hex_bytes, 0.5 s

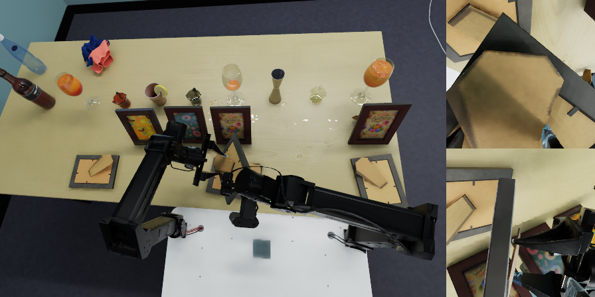R -58 741 148, -54 79 28, -81 -58 7, 86. L -110 799 229, 76 64 -7, 27 -22 94, 56. Camera 943, -12 93 33, 99 13 0

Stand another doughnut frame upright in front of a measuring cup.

8057FD80380C80080A7C2800800800800800800D3B
